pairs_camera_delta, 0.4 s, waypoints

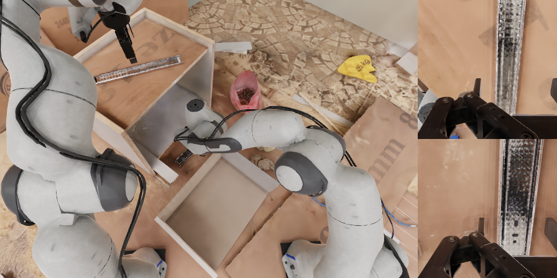R -57 27 1072, -2 46 89, -72 -62 30, 72. L -257 -285 666, -2 39 92, -36 -86 36, 81. Camera 984, 2 -45 -89

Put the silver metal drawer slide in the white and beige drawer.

R: position x=+1 y=+0 z=-1 rotation rx=+0.0 ry=+0.1 rz=+0.0 grip=-4 | L: position x=+0 y=+0 z=+0 grip=-1
